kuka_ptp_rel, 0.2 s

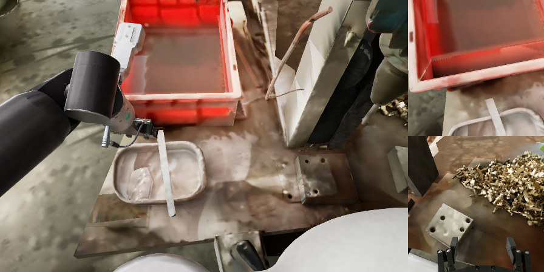R joints -72 31 83 -126 51 35 53, 247 -450 225, 76 27 -59, 33 -94 -1, 69. L joints -99 87 103 -122 -135 54 50, 367 327 137, 34 -5 -94, -14 -99 0, 29. Camera 2 201 705, 53 -2 -85, -2 -100 1

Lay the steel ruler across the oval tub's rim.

END
